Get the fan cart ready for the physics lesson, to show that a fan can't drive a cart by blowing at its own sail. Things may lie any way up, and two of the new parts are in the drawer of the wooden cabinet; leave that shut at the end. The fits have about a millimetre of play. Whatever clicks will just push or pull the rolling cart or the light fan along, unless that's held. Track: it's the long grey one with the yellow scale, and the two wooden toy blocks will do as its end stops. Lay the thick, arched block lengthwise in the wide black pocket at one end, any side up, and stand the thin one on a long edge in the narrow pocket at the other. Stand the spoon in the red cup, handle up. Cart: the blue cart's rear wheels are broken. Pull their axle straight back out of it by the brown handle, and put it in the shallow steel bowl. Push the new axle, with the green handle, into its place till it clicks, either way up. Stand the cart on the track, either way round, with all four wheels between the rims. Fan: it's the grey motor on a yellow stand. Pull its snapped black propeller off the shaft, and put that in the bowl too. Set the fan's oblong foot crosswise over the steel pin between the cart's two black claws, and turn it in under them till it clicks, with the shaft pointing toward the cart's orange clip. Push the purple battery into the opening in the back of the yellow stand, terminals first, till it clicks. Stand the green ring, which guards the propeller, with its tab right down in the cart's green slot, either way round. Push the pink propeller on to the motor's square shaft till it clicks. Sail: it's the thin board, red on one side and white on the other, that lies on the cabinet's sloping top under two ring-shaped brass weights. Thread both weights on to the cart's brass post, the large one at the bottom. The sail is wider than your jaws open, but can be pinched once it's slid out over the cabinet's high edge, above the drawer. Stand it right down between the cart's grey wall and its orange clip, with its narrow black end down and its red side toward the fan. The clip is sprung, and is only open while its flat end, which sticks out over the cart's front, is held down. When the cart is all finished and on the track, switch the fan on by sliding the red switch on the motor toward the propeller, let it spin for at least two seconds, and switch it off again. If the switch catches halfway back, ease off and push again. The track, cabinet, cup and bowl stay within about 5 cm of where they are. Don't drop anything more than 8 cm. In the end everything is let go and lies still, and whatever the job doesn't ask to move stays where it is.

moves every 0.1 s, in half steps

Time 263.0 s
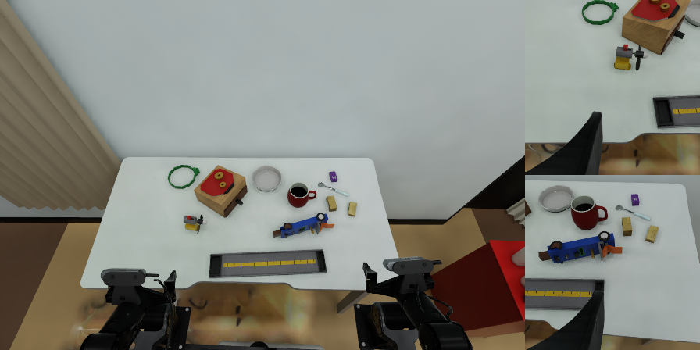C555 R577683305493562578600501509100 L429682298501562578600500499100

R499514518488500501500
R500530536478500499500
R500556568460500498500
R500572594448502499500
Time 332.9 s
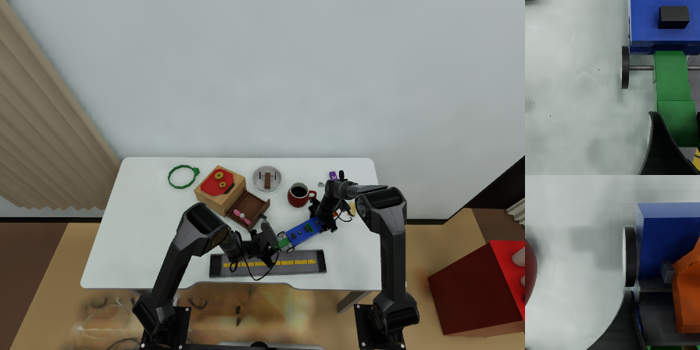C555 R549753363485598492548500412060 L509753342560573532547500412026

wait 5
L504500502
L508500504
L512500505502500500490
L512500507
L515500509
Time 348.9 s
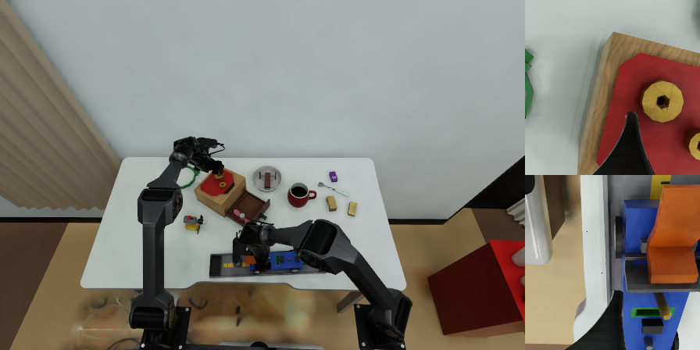C555 R501751331519598503495498600074 L450730412527593524592482464056

R574472528502534506500 L509540510506538498500
R599464540504546508500 L510554503502538498500
R613458547505554510500 L504552502500524500500
R617456547507556512500 L502544500498512500500
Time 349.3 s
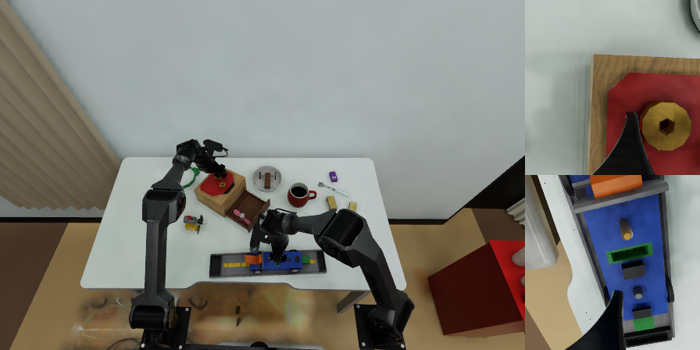C555 R515745336516599500517497599074 L453736413533592522584483448056

R617456545507556512500 L498532500
R615456545507556512500 L498522500
R615456545505554512500 L496514500
R615456545505554512500 L494510500
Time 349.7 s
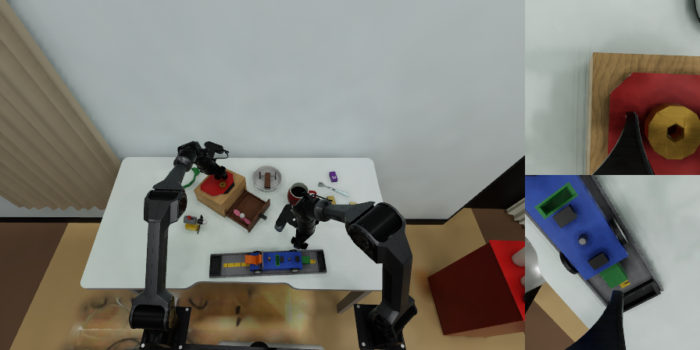C555 R537736345509600500552496586074 L453739413533592521583482448056

R613458543505552510500 L494510500
R609460542505550510500 L496508498
R594466534502542508500 L496510496498502500460
R580470527502536506500 L496510498498502500460
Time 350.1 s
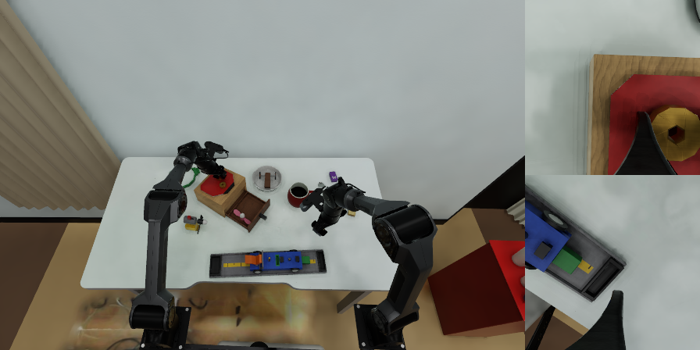C555 R553730352504600502573496569074 L453739414533592521583482448041

R555480517500524504500 L496508498498502500460
R537486508498516502500 L496504496498502500465
R518494503498506502500 L496502494498502500465
R508496502 L496498494498502500465
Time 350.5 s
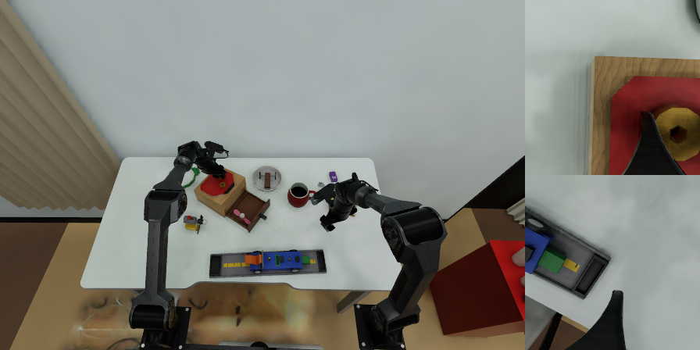C555 R560728354502600502580498559074 L453739414533592522583482448036

L496488494
L496476494
L503458482498504500490
L508442473500508502490
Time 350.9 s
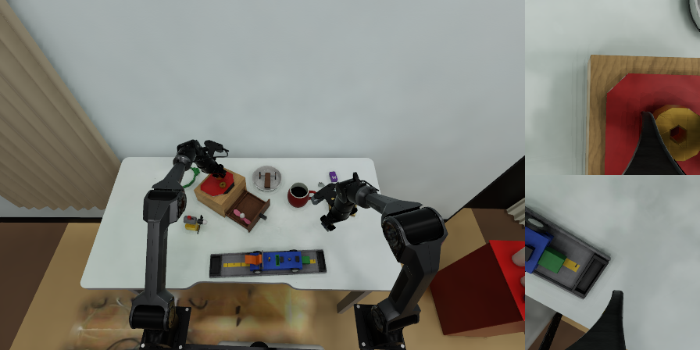C555 R560728354501600502580498560074 L454736413533592521583482447036

L530444440502520504490
L551456411502530504490
L566470394506538506490
L572478390508538504490
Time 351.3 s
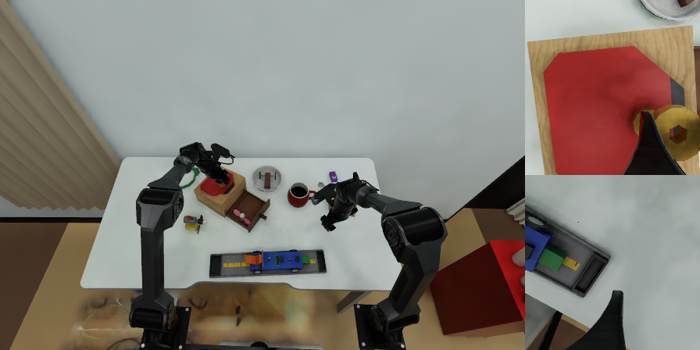C555 R561728354501600501580498560074 L462728398534593516574484435036

L570488392510538503490
L570494392510538503490
L568510392508538504490
L568518390508540506490
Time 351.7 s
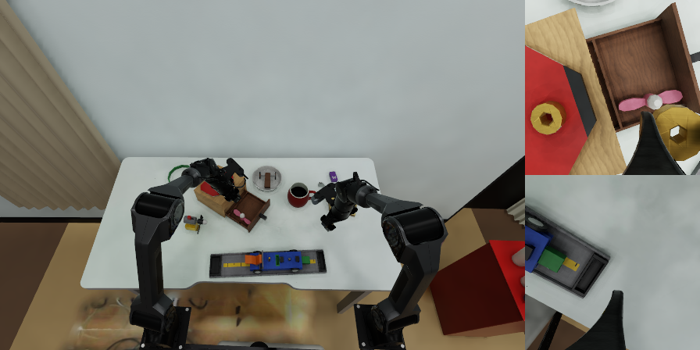C555 R561727354501600502580498560074 L474728379536592513559488420036

L568528390508540506490
L568530390508538504490
L568532390508538504490
L568532390508538504490
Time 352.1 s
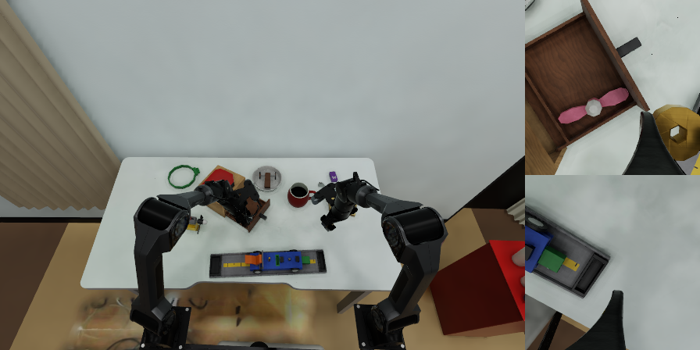C555 R561727354501600502580498560074 L484732363536593509543492410036

L568532390508538504490
L565532388508538504490
L565532388508538504490
L563534388508538506490
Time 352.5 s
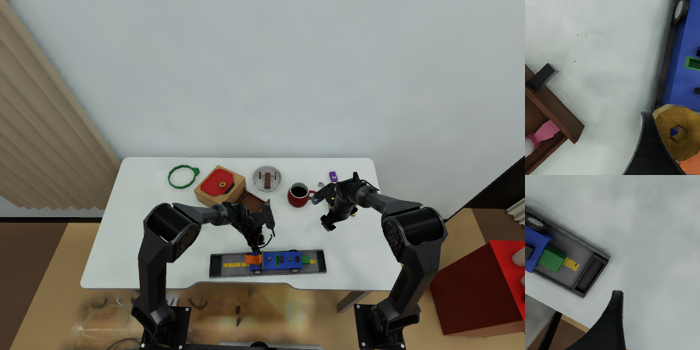C555 R561727354501600502580498560074 L496737344536593505522496403036

L553544407506532504490
L540554425504526504490
L517546455502516504490
L503528478500508504490
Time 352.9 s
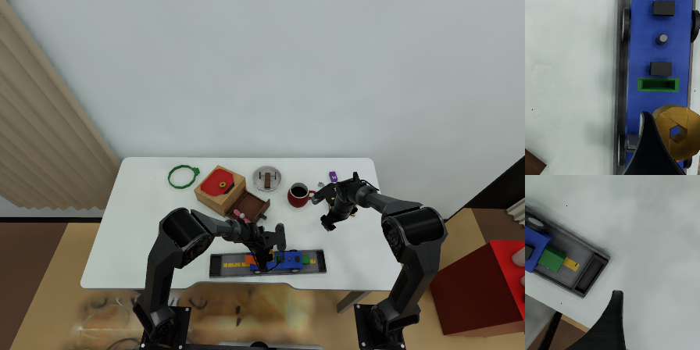C555 R561727354501600502580498560074 L505744331536593503507500400036

L493514490
L492510494
L492510492
L492510492
L492510492
L492510492
L492510492
L492510492
L492510492
L492510492
L492508492
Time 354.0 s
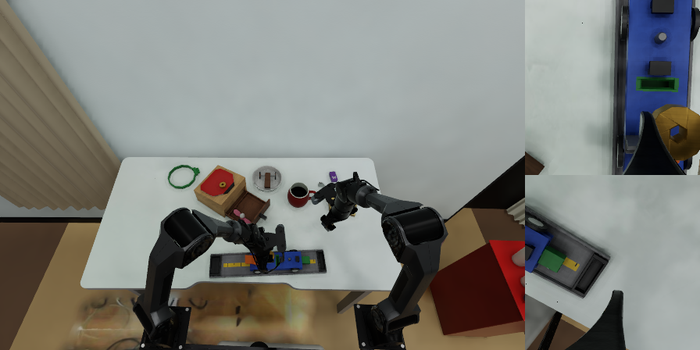C555 R561727354501600502580498560074 L505745330535594503506501400036

L494506494
L498504498
hold
hold
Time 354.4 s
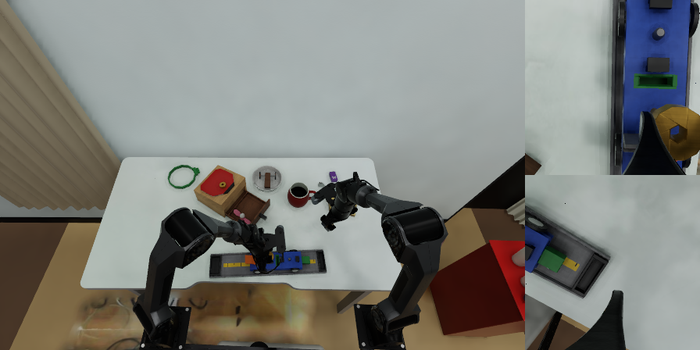C555 R561727354501600502580498560074 L504745330535594502506500400036

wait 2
L502506502
L504510502500504500490
L506512506
L508508508
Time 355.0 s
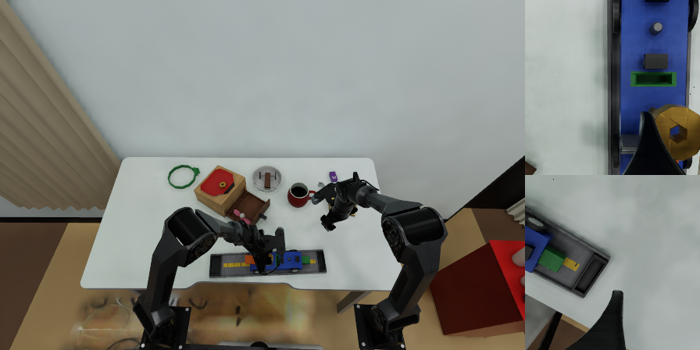C555 R561727354501600502580498560074 L504748329533594500504499400036

L511502509
L509498510
L507496510
L506496508
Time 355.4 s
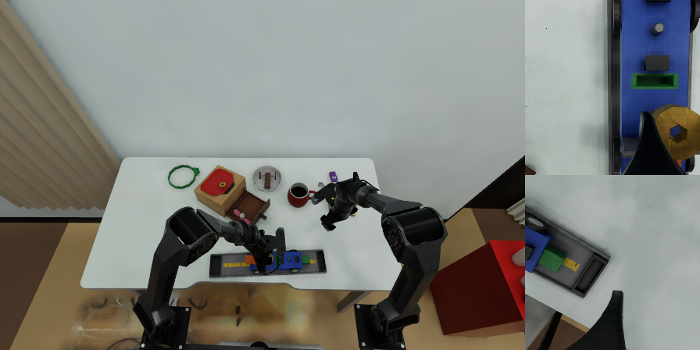C555 R561727354501600502580498560074 L504748329534594500504499400036

L506496508
L506494508
L506496508
L506496508
L506496508
L506496508
L506496508
L504496506
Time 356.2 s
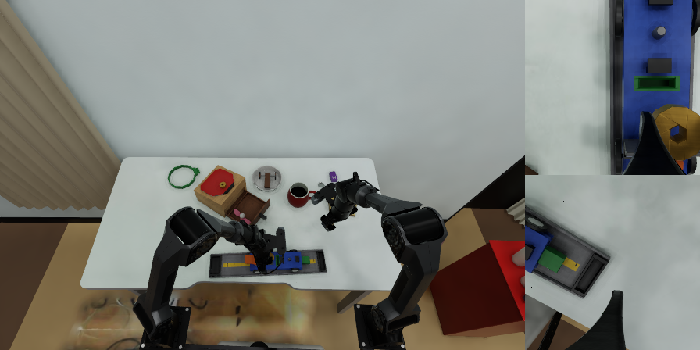C555 R561727354501600502580498560074 L505748330534594501504500400036

L502498504
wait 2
L502498504502500498490
L502496504
L500496504
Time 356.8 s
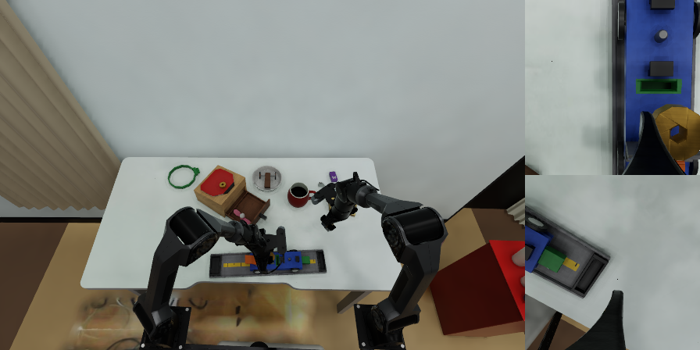C555 R561727354501600502580498560074 L505748330535594502504500400036

hold
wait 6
L500504500
L500508502
L500514502
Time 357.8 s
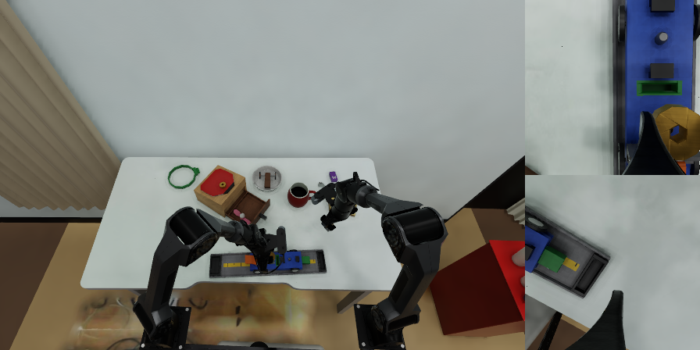C555 R561727354501600502580498560074 L506747330535593502503501400036

L498522500
L496526500
L496526500
L496524498
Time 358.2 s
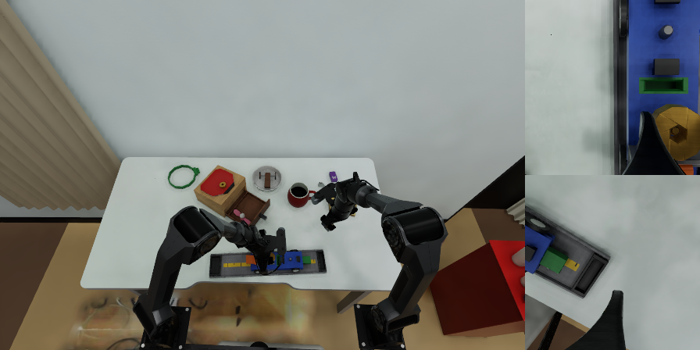C555 R561727354501600502580498560074 L506750331536593502504501400036

L496524498
L498524498
L498526498
L498522498
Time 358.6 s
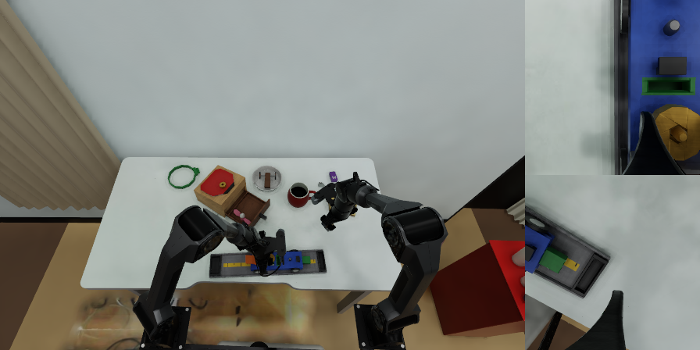C555 R561727354501600502580498560074 L505754331535593502504501400036

L498514500
L498508500
L498506500
L498506500
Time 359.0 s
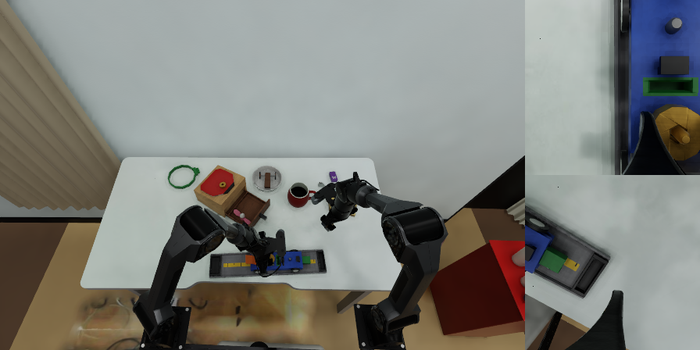C555 R561727354501600502580498560074 L505754331536593503504501400036

L498506500
L498506500
L498506500
L498506500
L498506500
L500504500
hold
L500504500
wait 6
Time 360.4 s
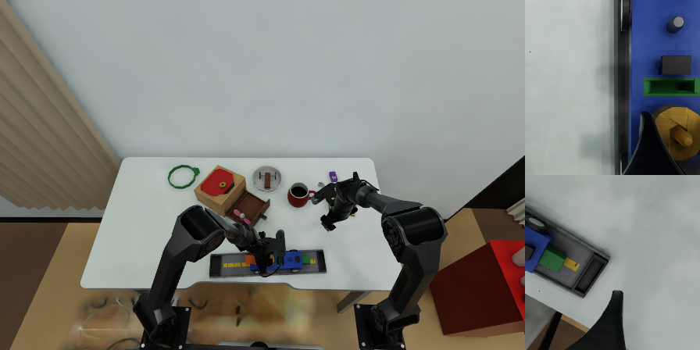C555 R561727354501600502580498560074 L505755331535594502504501400036

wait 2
L500500500500500498514
L500498500500500498511
L498498500500500500511
hold
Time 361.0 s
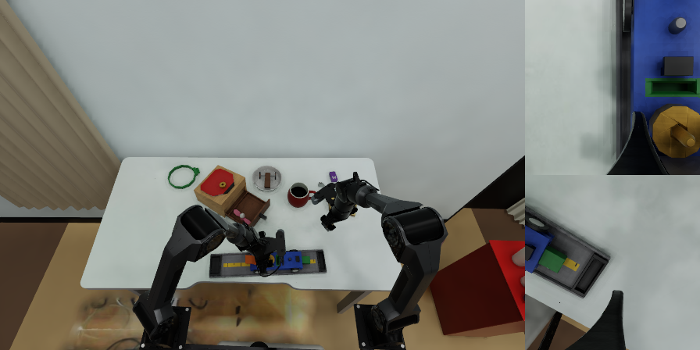C555 R561727354501600502580498560074 L505755331536593503504501400047

hold
hold
hold
hold
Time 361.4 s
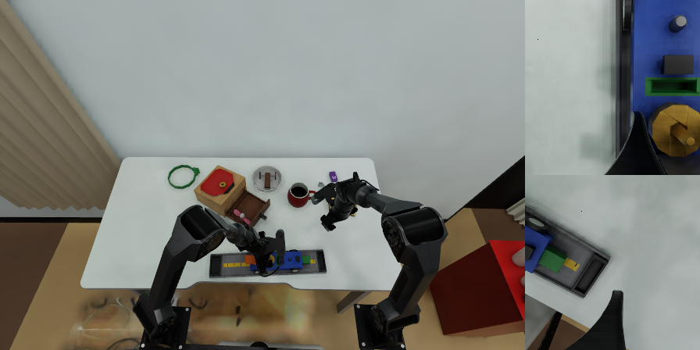C555 R561727354501600502580498560074 L505755331535594502504501400048

L498492498
L494484498
L484466499
L474452498498498500500
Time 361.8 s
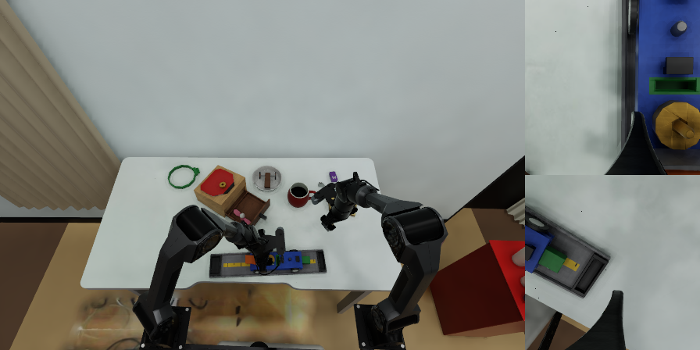C555 R561727354501600502580498560074 L505752332536593504504503400048

L459448514494492500500
L448450531492486498500
L433456560490478499500
L426460577490472497500
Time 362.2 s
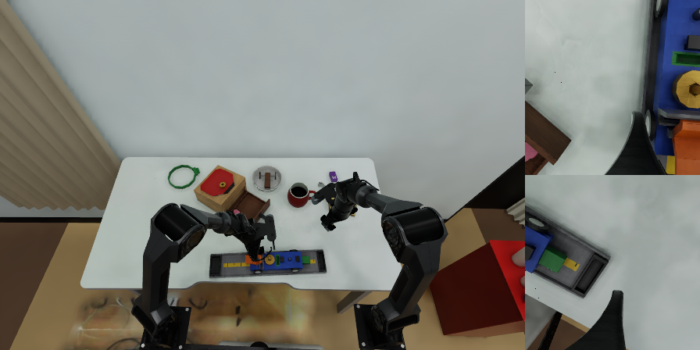C555 R561727354501600502580498560074 L498743339537593505512501401048

L425460591490470497500
L428458597492470494500
L428456599492470494500
L428456597490470495500
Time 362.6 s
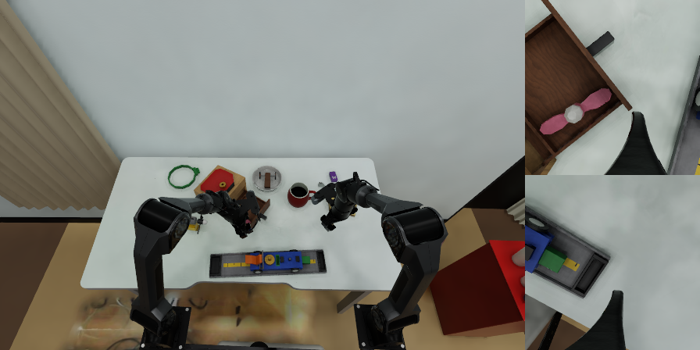C555 R561727354501600502580498560074 L485737356538592509530496405048

L430458596490470495500
L430462594490470495500
L427474593488468495500
L426480595488468495500
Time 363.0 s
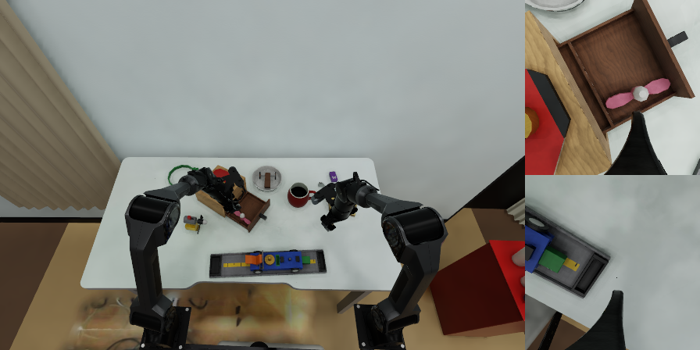C555 R561727354501600502580498560074 L473729374539591513547493412048

L426490595488468495500
L426496597488470495500
L435504584488472495500
L442506574490476497500
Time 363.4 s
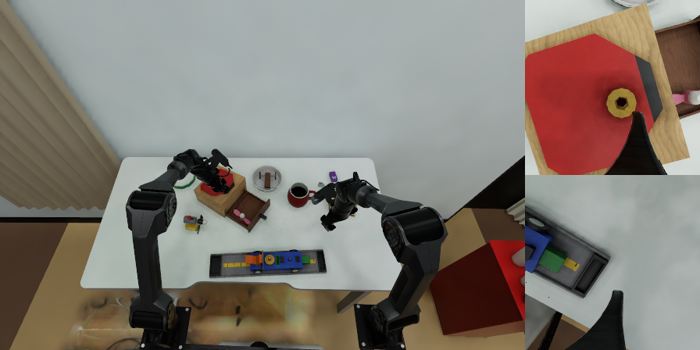C555 R561727354501600502580498560074 L460727392539591517562488423048

L461508550492484496500
L474506532492490496500
L489506513494494498500
L498506502
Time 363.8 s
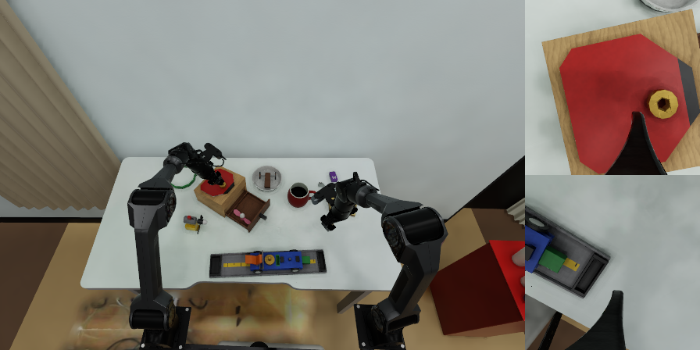C555 R561727354501600502580498560074 L454727400539591518569485429048

L502506496
L504506496
L504506496
L504506496
L504506496
L504506496
L504504496
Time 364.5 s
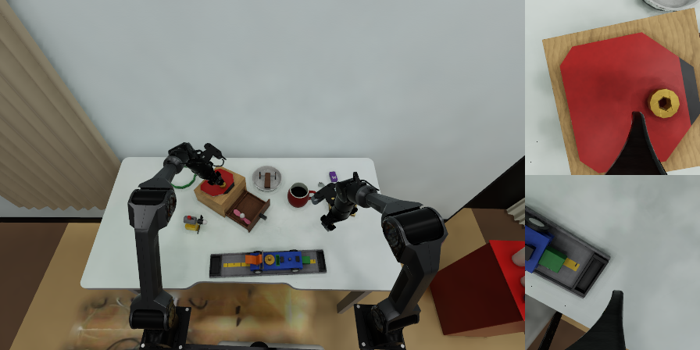C555 R561727354501600502580498560074 L454727400538591517569484429048

L504504498
L502502498
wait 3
L506512500
L510526499498498498500
